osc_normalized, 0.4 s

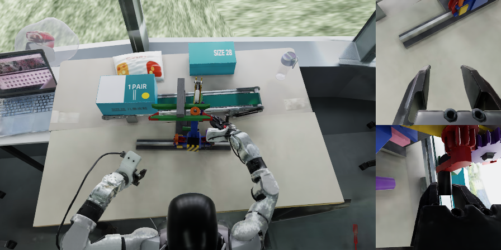R 466 -90 116, 78 50 -38, 48 -9 87, 16. L 264 185 139, 54 -34 -77, -54 -84 -1, 38. Camera -30 8 1063, 45 0 -90, -3 -100 -2

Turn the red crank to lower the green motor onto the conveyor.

[0.042, -0.011, 0.091, 0.000, 0.000, 0.000, 1.00, 0.000, 0.000, 0.000, 0.000, 0.000, 0.000, 0.08]
